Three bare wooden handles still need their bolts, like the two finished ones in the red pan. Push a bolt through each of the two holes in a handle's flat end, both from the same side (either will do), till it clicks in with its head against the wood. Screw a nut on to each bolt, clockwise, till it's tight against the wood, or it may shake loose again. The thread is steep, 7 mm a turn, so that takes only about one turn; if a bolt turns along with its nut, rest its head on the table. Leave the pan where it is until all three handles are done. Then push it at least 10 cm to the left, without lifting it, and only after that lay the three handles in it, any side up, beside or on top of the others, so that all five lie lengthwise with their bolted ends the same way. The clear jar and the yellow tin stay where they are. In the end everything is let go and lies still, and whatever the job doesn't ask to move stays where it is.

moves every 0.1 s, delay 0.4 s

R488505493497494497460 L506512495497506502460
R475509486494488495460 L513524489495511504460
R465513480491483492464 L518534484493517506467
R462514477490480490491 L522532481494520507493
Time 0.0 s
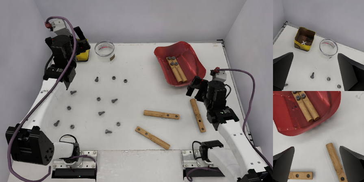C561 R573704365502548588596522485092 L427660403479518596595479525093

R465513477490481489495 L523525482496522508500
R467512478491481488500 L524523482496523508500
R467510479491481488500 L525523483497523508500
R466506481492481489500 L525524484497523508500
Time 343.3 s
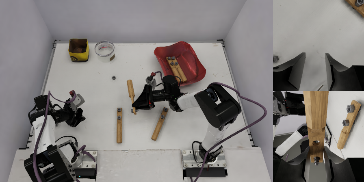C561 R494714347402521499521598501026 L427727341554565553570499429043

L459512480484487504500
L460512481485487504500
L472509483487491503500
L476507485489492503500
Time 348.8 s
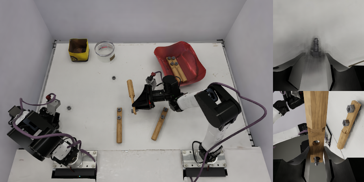C561 R494714347402521499521598501026 L391743335521584550592501460043

hold
hold
hold
hold
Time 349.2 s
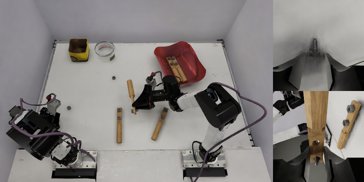C561 R494714347402521499521598501026 L392744335522584549591499459043

L500500499500499500460
L500500499500499500460
L500500499500500500471
L500500499500500500480
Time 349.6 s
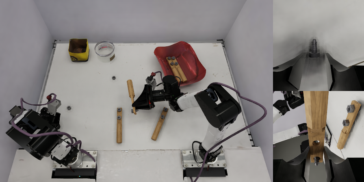C561 R494714347402521499521598501026 L392744335522584549591499459043

L500500499500500500480
L500500500500500500480
hold
hold
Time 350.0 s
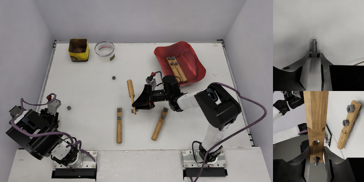C561 R494714347402521499521598501026 L392744335522584549592499460021

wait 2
L503487500
L506474501501501500490
L518470504502506499490
L530470507503510497490
L539476509504513494490
L545479508504514492490
L546481509504514491490
L549482508504514491490
L550483507504514491490
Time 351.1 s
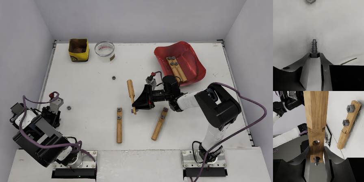C561 R494714347402521499521598501026 L399738336526583549588501452021

L550484506504513490490
L550485505503513490490
L550485505503513489490
L549485505503513490490
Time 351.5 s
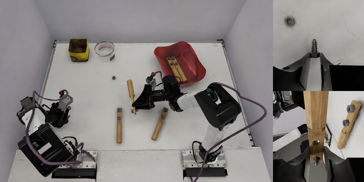C561 R494714347402521499521598501026 L411733339537580547578500438021

L549485505503512490490
L548485506503512490490
L547484508504512490490
L545484511505512491490
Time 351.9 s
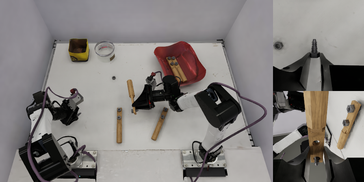C561 R494714347402521499521598501026 L426729341550576542567498426021

L545482513506512491490
L545481515506512491490
L545479516507512491490
L546478518507512491490
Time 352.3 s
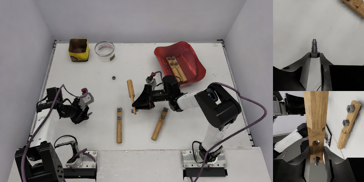C561 R494714347402521499521598501026 L440727341561572534554494416021

L546475520508513491490
L547472523509513490490
L548471525510513490490
L547471524510513490490
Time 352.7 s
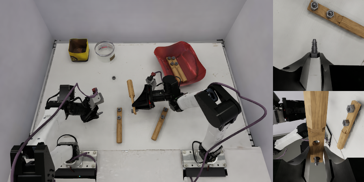C561 R494714347402521499521598501026 L453725341569568525540493409021

L545472522510512490490
L537473520509509491490
L532475519508507492490
L528476517507505493490
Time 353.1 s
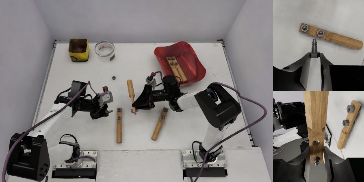C561 R494714347402521499521598501026 L466723343575564516526493404021

L526477516507505493490
L523478515506504494490
L520479514506502494490
L519480514506501495490
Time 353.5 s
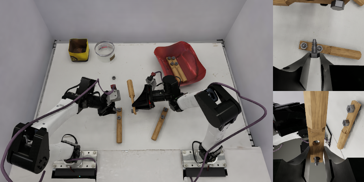C561 R494714347402521499521598501026 L474720346579560512518496402021

L518481514505501495490
L518482514505501496490
L517482516505500496490
L514482515506500496490
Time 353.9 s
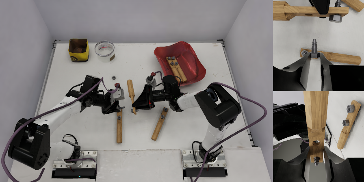C561 R494714347402521499521598501026 L479719346580559510515496401021

L511483515506499497490
L508484515506499497490
L508484515506499497490
L507484515506499497490
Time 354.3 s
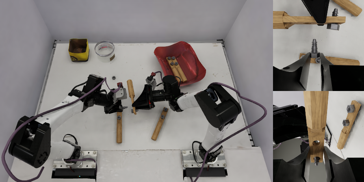C561 R494714347402521499521598501026 L482718346581558508514495401021

L507485515506499497490
L506486513506499498490
L504492508504500499490
L501498503
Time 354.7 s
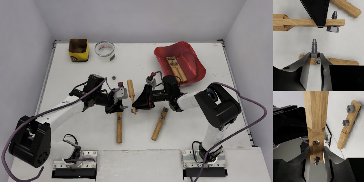C561 R494714347402521499521598501026 L482717347582557509514495401021

hold
hold
hold
hold
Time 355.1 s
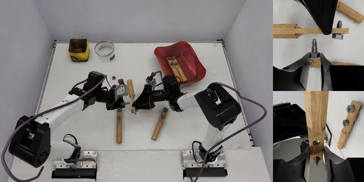C561 R494714347402521499521598501026 L484714350583555512515500401021

L499503499
L499505498
L501504498
L504503499
L505503498
L507503498
L507501500
L507499501
L504499501
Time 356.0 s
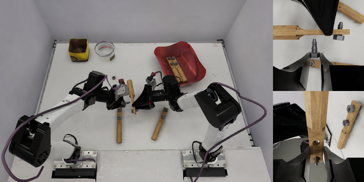C561 R494714347402521499521598501026 L485714350583555512514501401021

L503498502
L502497501
L502498501
L501498501
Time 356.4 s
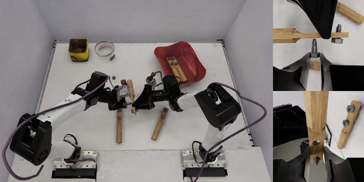C561 R494714347402521499521598501026 L486715350582556511514500401021

L501498501
L501498501
hold
hold
